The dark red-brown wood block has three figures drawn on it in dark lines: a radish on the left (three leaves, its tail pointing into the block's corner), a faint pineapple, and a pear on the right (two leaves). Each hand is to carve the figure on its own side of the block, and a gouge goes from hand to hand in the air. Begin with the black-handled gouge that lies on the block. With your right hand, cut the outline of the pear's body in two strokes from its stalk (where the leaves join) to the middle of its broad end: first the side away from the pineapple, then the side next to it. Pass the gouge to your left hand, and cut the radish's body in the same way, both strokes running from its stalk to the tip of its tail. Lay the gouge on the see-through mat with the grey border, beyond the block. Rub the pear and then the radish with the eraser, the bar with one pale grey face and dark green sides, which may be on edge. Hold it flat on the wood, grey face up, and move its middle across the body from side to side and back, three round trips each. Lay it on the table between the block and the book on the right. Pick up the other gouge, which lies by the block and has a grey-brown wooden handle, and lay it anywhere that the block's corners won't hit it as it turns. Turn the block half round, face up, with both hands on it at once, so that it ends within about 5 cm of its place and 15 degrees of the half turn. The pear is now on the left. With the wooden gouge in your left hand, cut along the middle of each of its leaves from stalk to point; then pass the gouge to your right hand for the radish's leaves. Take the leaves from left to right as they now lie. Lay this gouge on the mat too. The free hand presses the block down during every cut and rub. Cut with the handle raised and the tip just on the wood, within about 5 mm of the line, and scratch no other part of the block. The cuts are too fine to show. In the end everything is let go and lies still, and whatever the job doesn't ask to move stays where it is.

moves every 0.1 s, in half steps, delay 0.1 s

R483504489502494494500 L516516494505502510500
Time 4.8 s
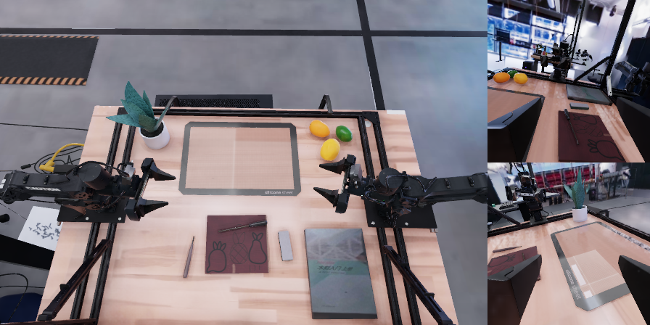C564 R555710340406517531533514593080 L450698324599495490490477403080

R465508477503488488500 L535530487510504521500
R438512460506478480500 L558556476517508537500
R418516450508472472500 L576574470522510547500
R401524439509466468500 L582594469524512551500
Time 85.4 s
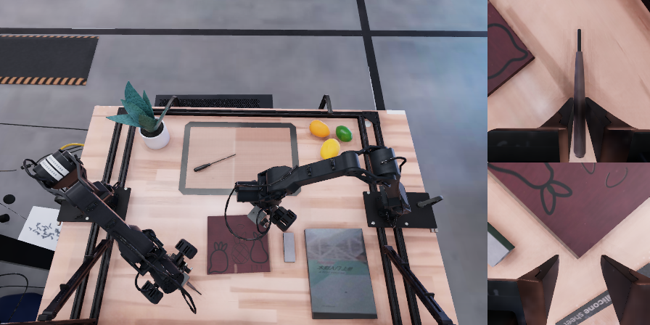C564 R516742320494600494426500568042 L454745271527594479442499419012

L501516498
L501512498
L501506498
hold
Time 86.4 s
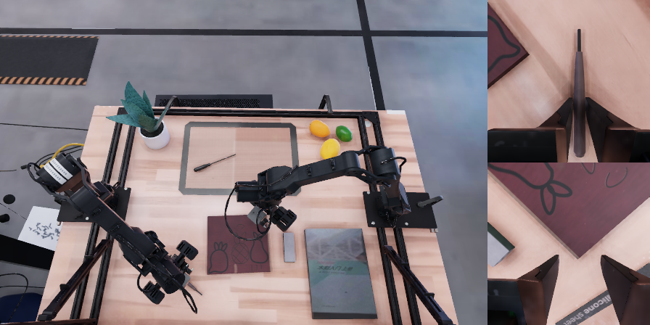C564 R516742320494600494426500568042 L454749271527594479442499419021

hold
hold
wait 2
L498482499
L500460500
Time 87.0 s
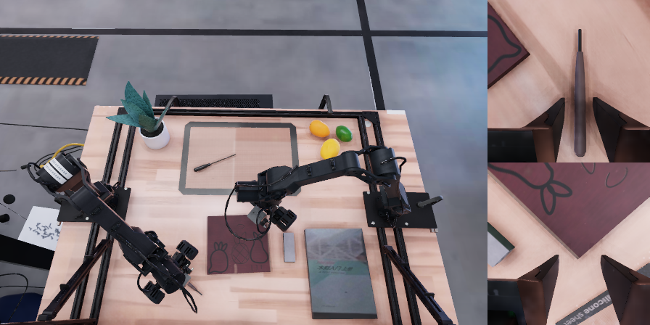C564 R516742320494600494426500568042 L455748271527594479442499419030

L504444500500492500500
L508440503501484503500
L519466507499460509500
L530492509497440512500
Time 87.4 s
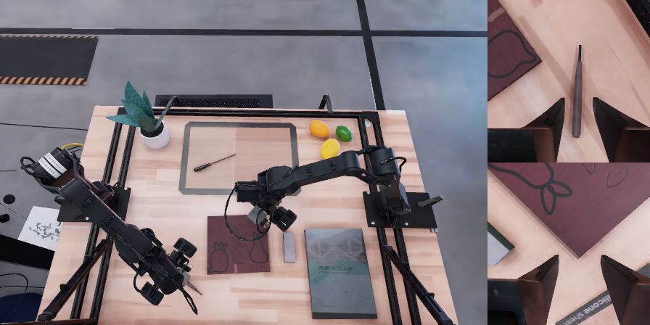C564 R516742320494600494426500568042 L456738271527594481449498414030

L534504510496430514505
L534504510496430514505
L532506509497430515505
L532506509497430515500
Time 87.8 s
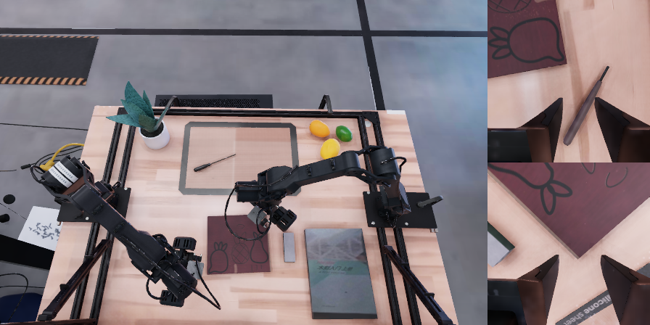C564 R516742320494600494426500568042 L462739273524597493494494400034

L532506509497430515500
L533504512497430515500
L532506509499432513500
L532506509499432513500
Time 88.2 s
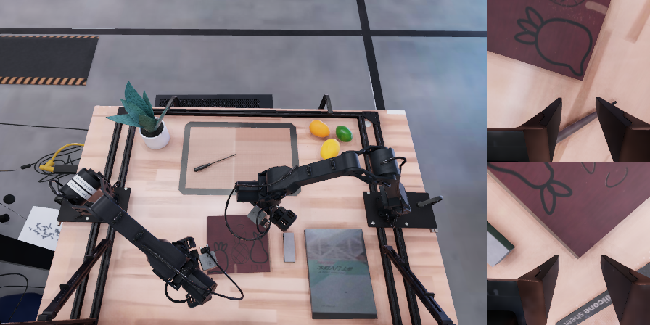C564 R516742320494600494426500568042 L468740275516599502542496410036

L525506506497442512505
L520506506496452509505
L511518502498474506500
L506526499499492502500
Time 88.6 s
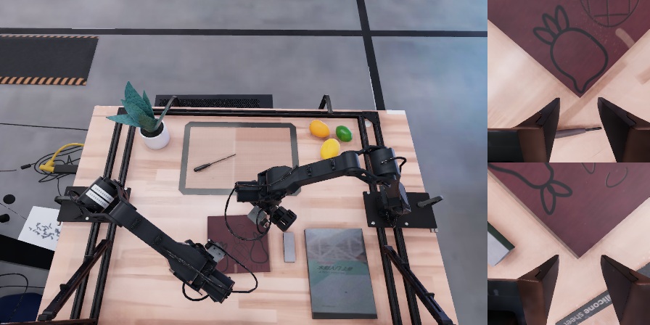C564 R516742320494600494426500568042 L472741276507600506573499432040

L503520499
L500508500
hold
hold
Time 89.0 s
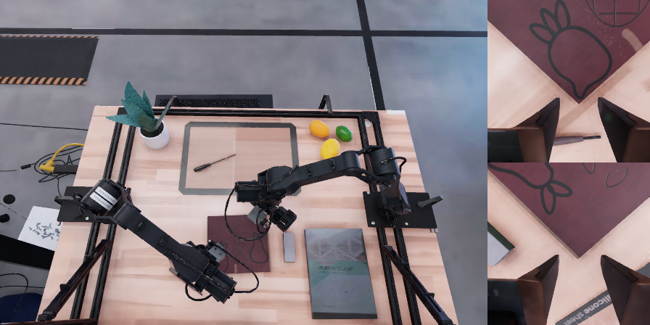C564 R516742320494600494426500568042 L472744276506600506574499433040

hold
hold
R500508500 L500506500
R498516499 L503512499
R498520496 L503516499
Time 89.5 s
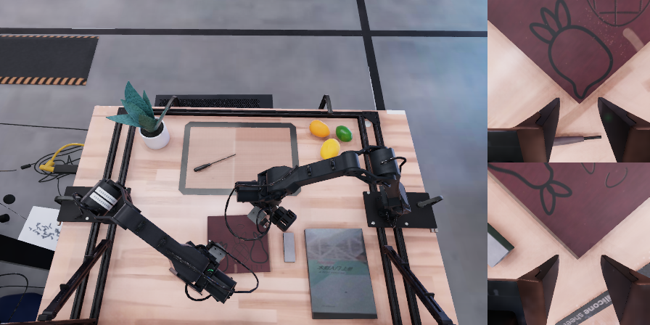C564 R516743320494600494426500568042 L472745276506600506574499433040

R499520494 L503516499501498498500
R499516494 L502516501
R499514497 L501514503
R498510496 L504510505
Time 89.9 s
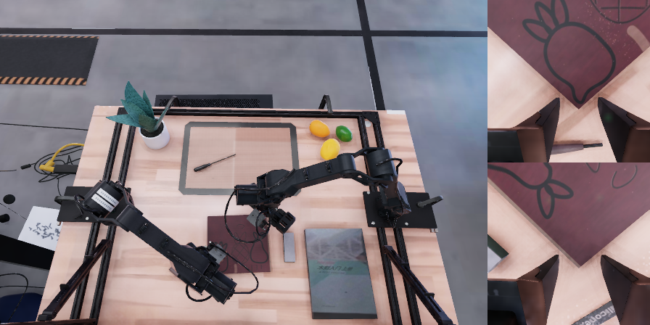C564 R516747320494600494426500567042 L473748276507600506574499433040

R495506492 L505506508
R497504491500504500500 L502502511500504500500
R502502489499508502500 L497502512500508500500
R510502485498516499500 L491502518502516501500
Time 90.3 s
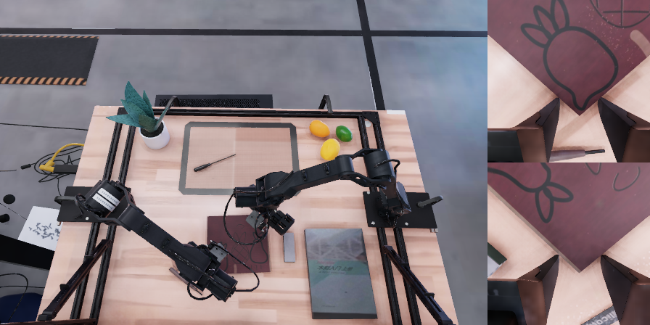C564 R515748319494600494427499568042 L473749277507600506573499432041

R515502481498522499500 L484504521502522501500
R516502475498526499500 L482502524503526499500
R517502470498528499500 L482502529503528499500
R514502471500530500500 L483502530503530499500
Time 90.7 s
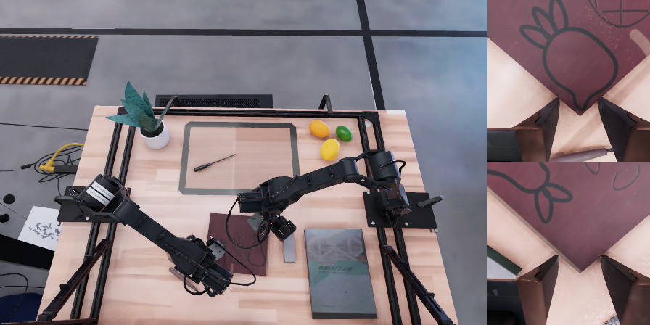C564 R518748316493600495439500579043 L470749281508600504562499421041

R514502471500530500500 L483502530503530499500
R512502470499530502500 L485502531503528499500
R511500469497530501500 L487502532502528501500
R508500469497530501500 L489500531500530500500
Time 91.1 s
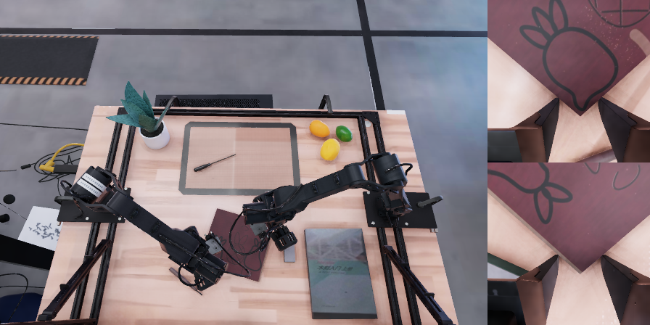C564 R521748310492600497457499590043 L467749286508600503544499410041

R508500469498530499500 L490500534501530498500
R508500469500530500500 L493500533503530499500
R505500470499530502500 L496500533503528499500
R504502467500530500500 L497502534503528499500
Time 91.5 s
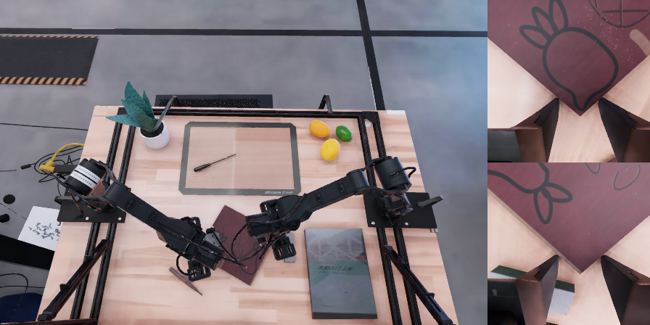C564 R523748304492600498477500597043 L465749292508600501524499403042

R502500468500530500500 L497502534501530498500
R500500467499530502500 L499502535503530499500
R497498467497528501500 L503500535503528499500
R496498469497530501500 L504500534503528499500
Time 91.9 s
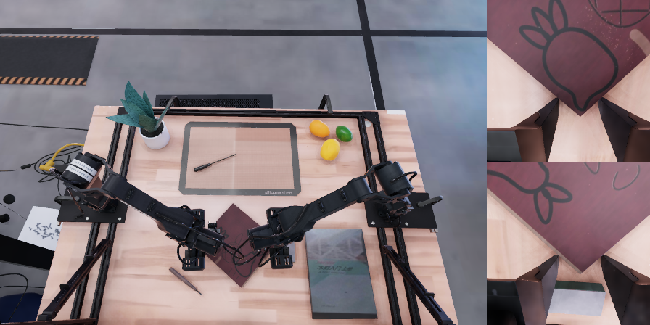C564 R524748298491600500497499600043 L465749298508600499503499400042

R494500468499530502500 L504500534502530501500
R493500467500530500500 L507500533501530498500
R490498467500530500500 L507500533501530498500
R491500470500530500500 L510500533501530498500
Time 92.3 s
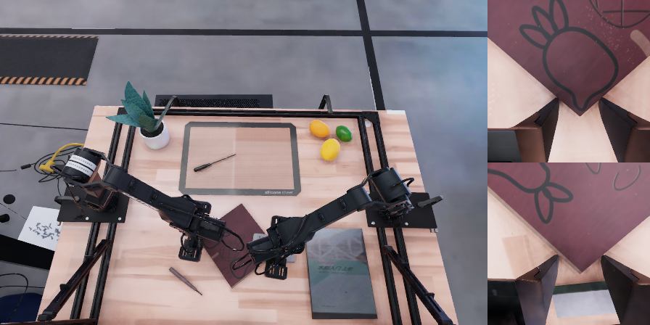C564 R523748292492600502518500598043 L466749305508600497483498401042

R488500471499530502500 L511500531502530501500
R485498471499530502500 L512498529500530500500
R485498471499530502500 L517500530501530498500
R484498473499530502500 L517500530501530498500
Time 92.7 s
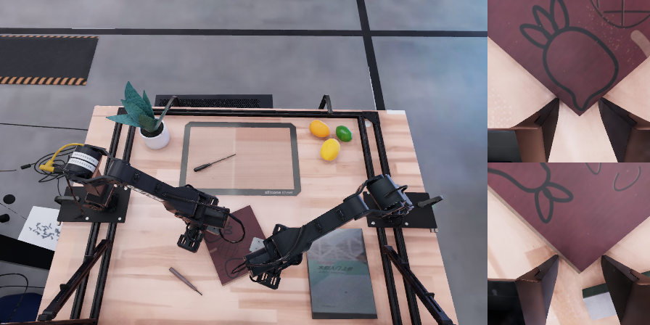C564 R521748286492600503538500593043 L468749311507600496463498407042

R482498472498530499500 L518498528503530499500
R480500475500530500500 L520500527503528499500
R479498477500530500500 L522498526501530498500
R482502479500528500500 L519498522500528500500
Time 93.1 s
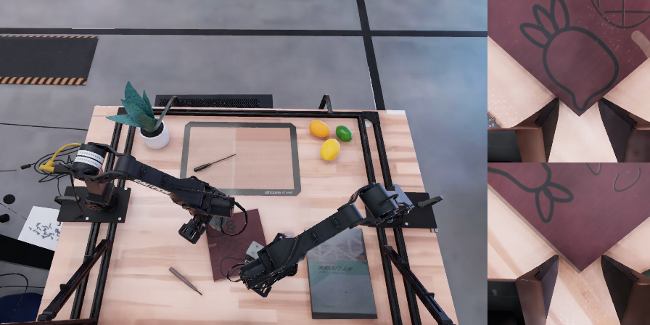C564 R519748280493600504556500583043 L471749316506600495445499417042

R480500483499526502500 L518500521500526500500
R485500486499520502500 L516500515501518498500
R488500490500514500500 L512500510501514498500
R494500494500508500500 L507500507500506500500
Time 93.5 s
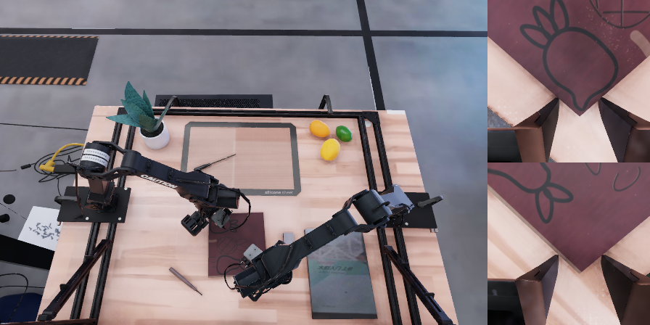C564 R516748276493600505569501573043 L474749319505600493432499427042

R500500496 L501500506
R504494498 L497492505
R505488496 L492486505
R505472496 L495470504
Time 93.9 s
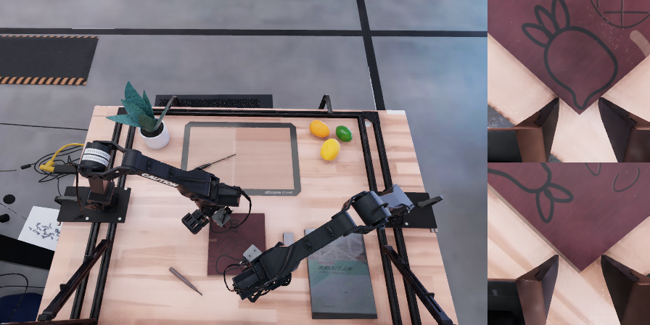C564 R515747276493600506570501571043 L475748320505600493431498428041

R505458496 L496458502
R504470498 L499470502
R503490499 L499490502
hold
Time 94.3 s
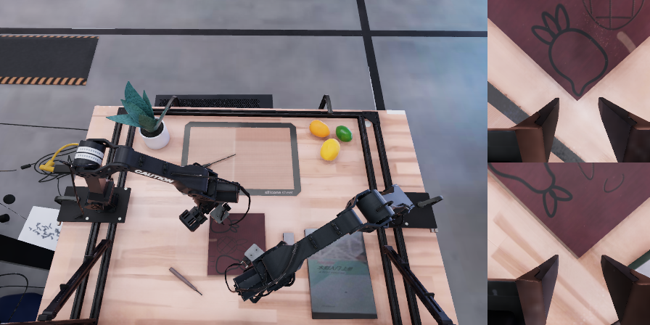C564 R516741275493600506570501571043 L474742321505600493431498428041

hold
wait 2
R507502512501488498500 L491500487500490500500
R513502525501476498500 L487500475500478500500
R523500541500460500500 L478498457498458499500
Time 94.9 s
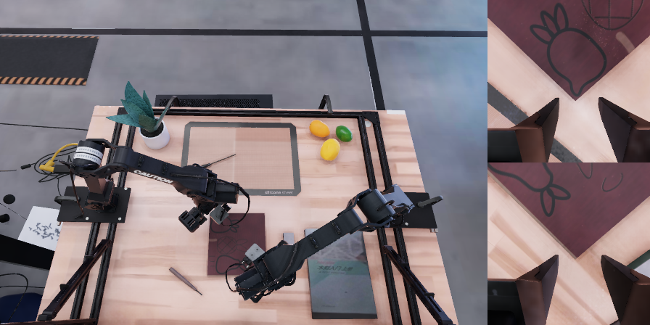C564 R517741277493600506567500574043 L473742319505600493434498425041

R531498555500448500500 L469498445497446501500
R538498567502436501500 L463496431497436501500
R541498574502428501500 L464496427498430499500
R530498576502426501500 L473498423498426499500
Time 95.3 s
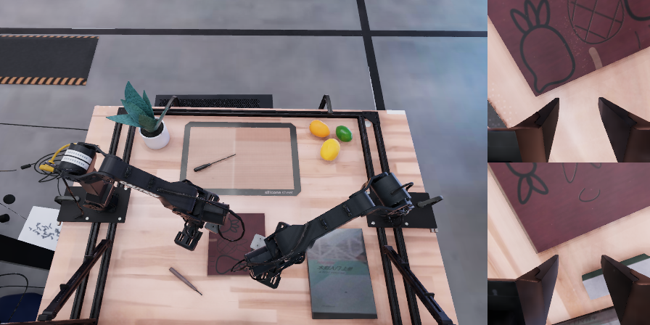C564 R523741288491600503535500594043 L466742308507600495466498406041

R517500577503426499500 L483500423497426501500
R497502574500426500500 L504500424496426500500
R484504573500426500500 L515502424497426501500
R470506573500426500500 L531504425497424501500
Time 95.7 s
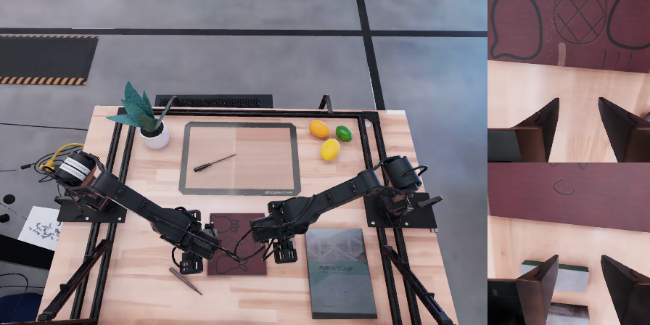C564 R525741304491600499483500599043 L464742293509600500517499402041

R461506572502428501500 L540504426498426499500
R462504563502438501500 L538504437498436499500
R468504553500446500500 L533504445498446499500
R479504536500462500500 L524504463497464501500
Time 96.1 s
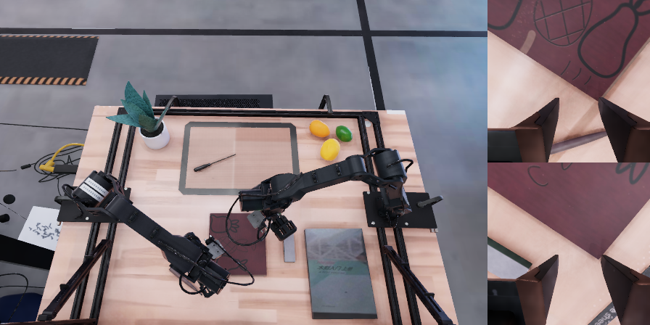C564 R517742317493600495441500580043 L470743279508600505561499421041

R485502526500476500500 L516502475497476501500
R492500512500488500500 L506500490500490500500
R496498502 L504500498
hold
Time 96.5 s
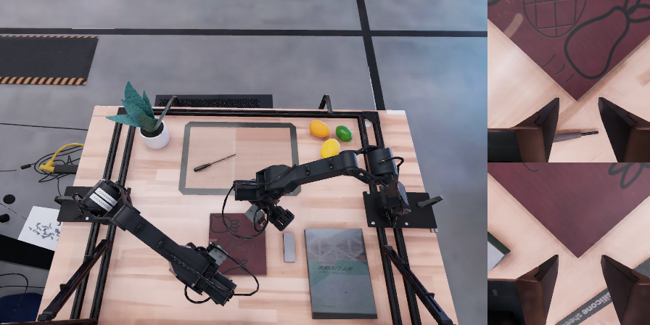C564 R515742321494600494429500570043 L473744275507600506572499431041

hold
hold
hold
R498508499 L500506500
R497516498 L502516501
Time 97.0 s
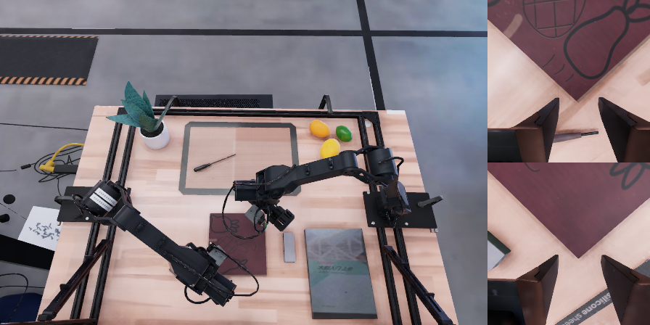C564 R515743321494600493428500570043 L473744275507600506572499430041

R497520498 L502518501
R497518498 L502518501
R497516498 L502516501
R499516497 L503514502
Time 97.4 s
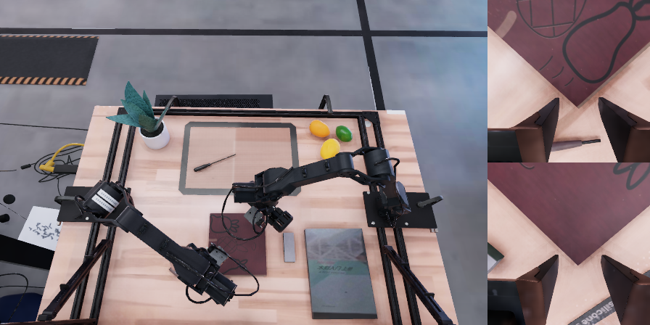C564 R514746321494600493428500570043 L473747275507600506572499430041

R498508496 L504508505
R494504494 L506504506
R495500492502504501500 L501504510500502500500
R501500491500508500500 L497502508500508500500
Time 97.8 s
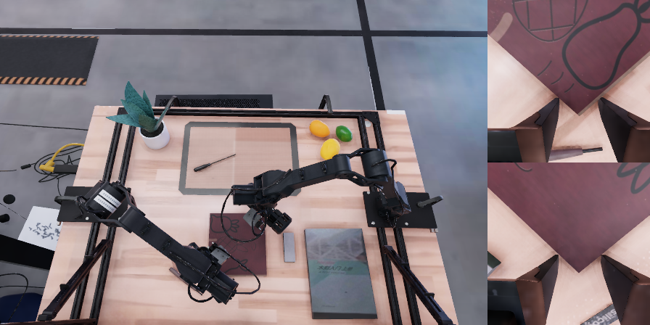C564 R513748320494600494429500570043 L474749276507600506572499430041

R509502487500516500500 L490502515500514500500
R515502481500522500500 L485502519502520501500
R517502478499526502500 L482502524502526501500
R518502476497528501500 L481502526503528499500
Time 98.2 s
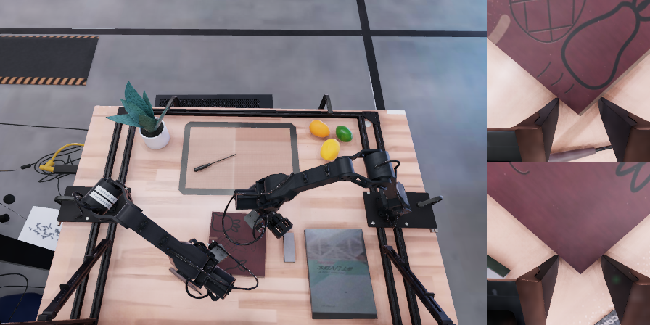C564 R516748318493600496438499578043 L472749278507600504563498422042

R517500473498528499500 L483502527503528499500
R517500473498528499500 L484502528503528499500
R516500472498528499500 L485502531503528499500
R514500471499530502500 L485500531503528499500
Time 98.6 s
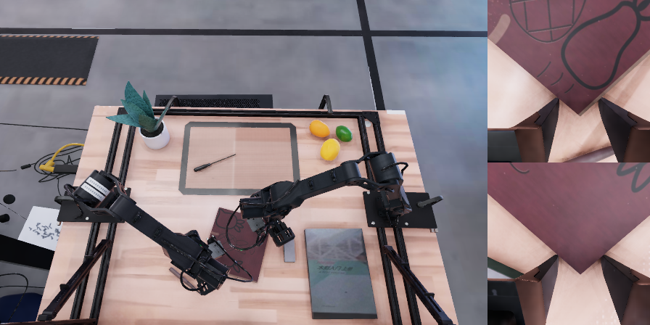C564 R519748313493600497455500589043 L468749283508600503546499411042

R511498469499528502500 L489500531503528499500
R511500469500528500500 L491500530500530500500
R507500471500528500500 L492500531500530500500
R506500468499530502500 L493502533501528498500
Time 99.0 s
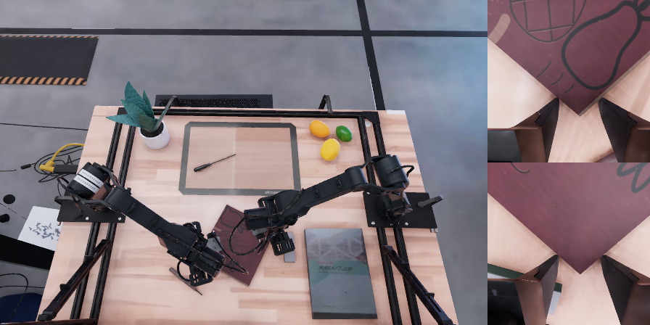C564 R522748308492600498474499596044 L466749289508600501527499404042

R505498470499530502500 L495500534503528499500
R505500470499530502500 L496500533503528499500
R502498468499528502500 L498498532501528498500
R498498470499528502500 L501498532501528498500
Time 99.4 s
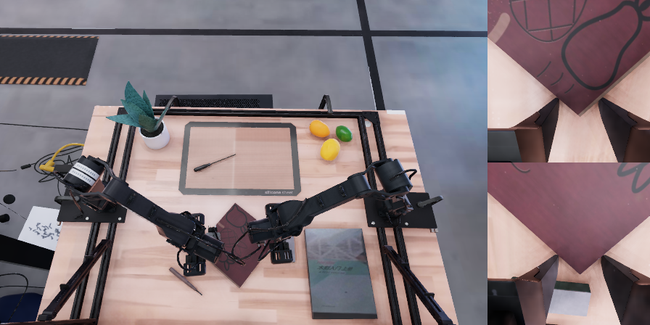C564 R524748302492600500494499600043 L465749295508600500507499400042

R496498469499530502500 L501500532501530498500
R494498468499530502500 L503500533501530498500
R493498470500530500500 L503500533503530499500
R492498471499530502500 L505498529503528499500
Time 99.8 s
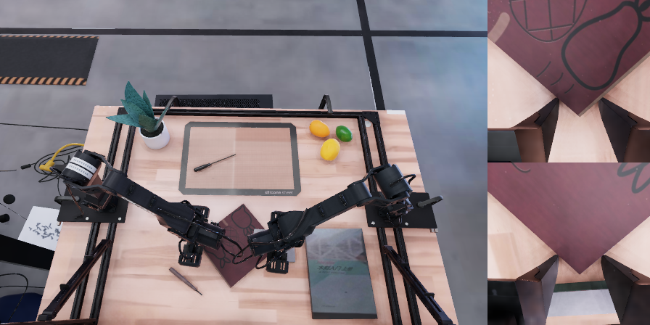C564 R524748295492600501514500599044 L465749301508600497486498401042

R491496470499530502500 L508498531501528498500
R490498472499530502500 L508500531500528500500
R488500471499530502500 L511500531500530500500
R487496472499528502500 L512498529501530498500
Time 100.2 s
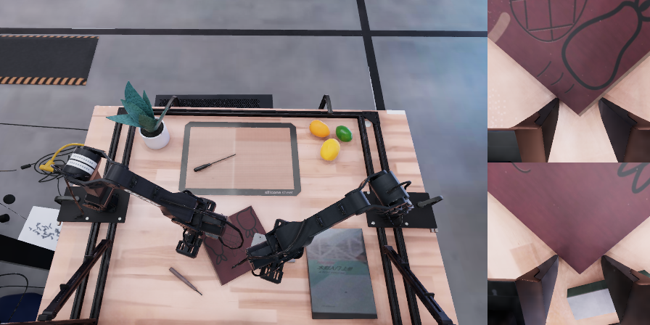C564 R523748289492600503534500594043 L466749307507600496467498406042

R485496471499528502500 L515498529501530498500
R484498473499530502500 L516498527501530498500
R483498475500530500500 L518498524501528498500
R481498474500530500500 L520498525501528498500
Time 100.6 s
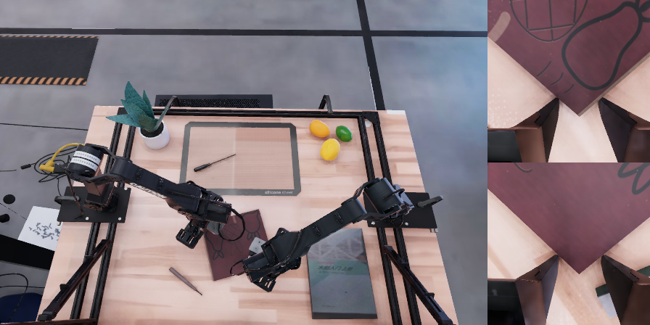C564 R521748284493600504552501585043 L469749313506600495448499414042

R482498476499528502500 L519498522501528498500
R481498481499524502500 L518498521501526498500
R486500489500518500500 L514498516500518500500
R488500492500514500500 L512498510500514500500
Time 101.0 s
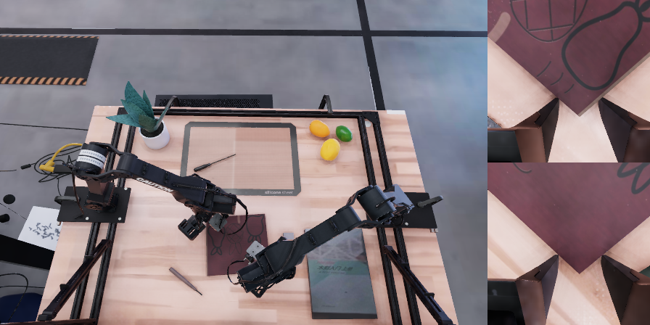C564 R518748279493600505567501575043 L472749317505600494434499425042

R493500496502508501500 L506498506498506499500
R500500496 L501498503
R504494498 L497492505
R505486496 L495486504
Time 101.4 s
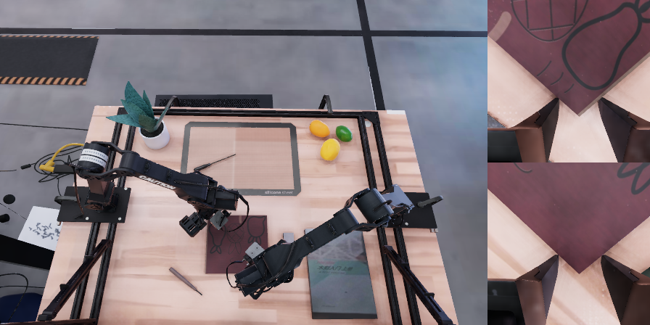C564 R517748278493600506570500571043 L473749318505600493431498428042

R505470496 L495470504
R503456495 L495458504
R501470498 L499470502
R500488500 L500490500
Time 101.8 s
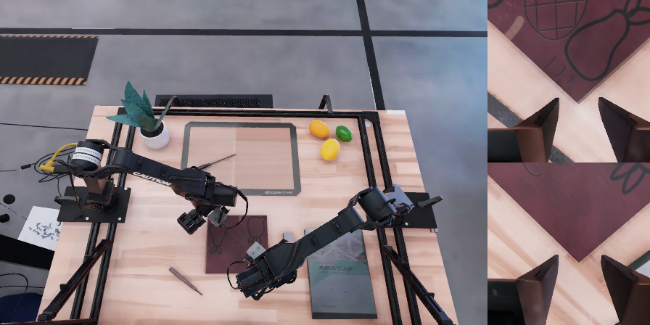C564 R518742277493600506570500571043 L472743319505600493431498428041

hold
hold
hold
R500498512500492507493 L490494482494500494500
R501496524502482515493 L480490464490498489500
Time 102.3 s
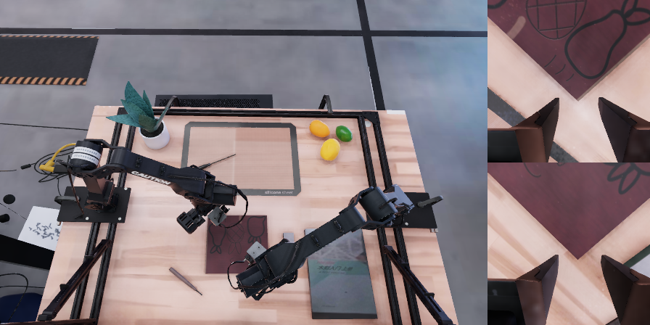C564 R518741277493600506570501572042 L472742318506600492431498428041

R502492542506468528490 L465484440482496479500
R502488553511456535493 L456480424477494473500
R499488564511448543488 L451478402471492464500
R498488570511442545491 L447480390465490461500
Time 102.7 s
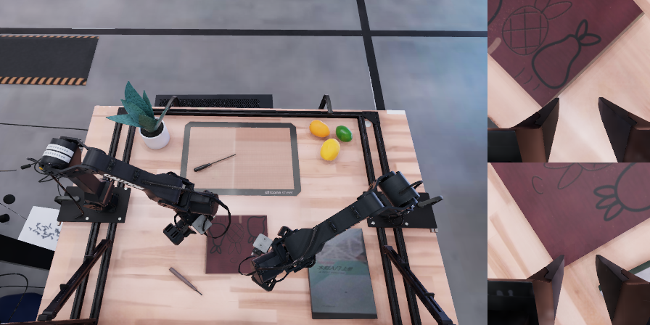C564 R518739286472596506549509586030 L465739306522596480433500426041

R492494571512442548487 L452486382461490456495
R487498572512442548491 L458494380460490458495
R482504569512442548488 L472496396467490462495
R478506567512440548493 L475498413471490467500
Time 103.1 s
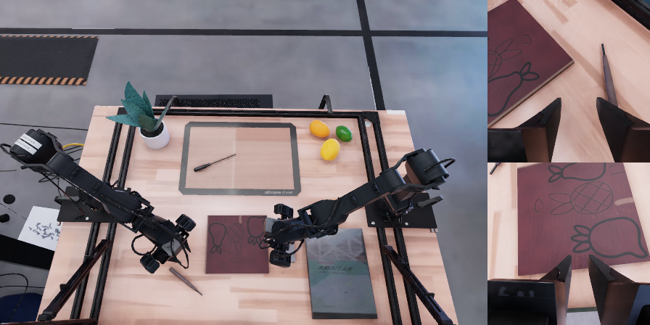C564 R516738301442581495507512599014 L456736283549578461438499422037

R479508558511446543494 L485498443481494478500
R482504550510454537500 L489500462487496487500
R488504533505468525494 L496500481494498494500
R492504523504478517500 L497500493
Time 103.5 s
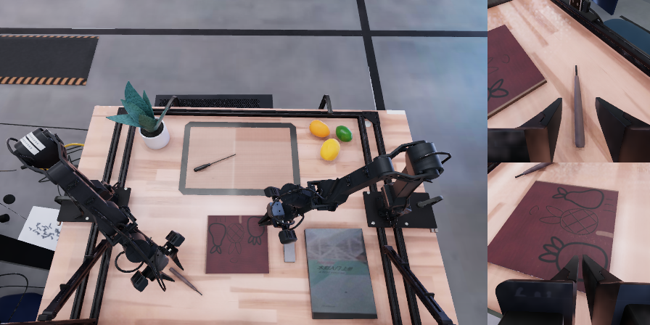C564 R512739312427563476471502596002 L453736272561565454441499420035

R497502508502490508500
hold
hold
hold
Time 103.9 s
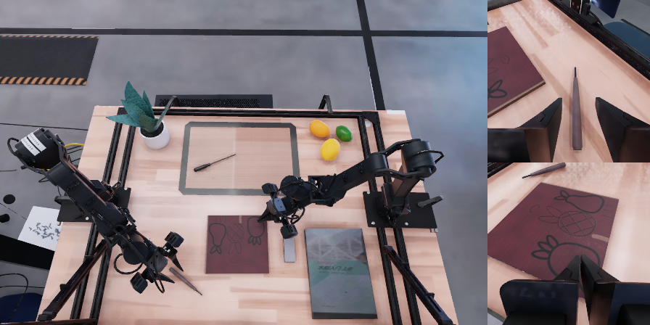C564 R511740314425560471464499593000 L453736272562565455441499419035

hold
hold
R500510500 L506522494
R500522500 L512546493
R498524499 L513548491
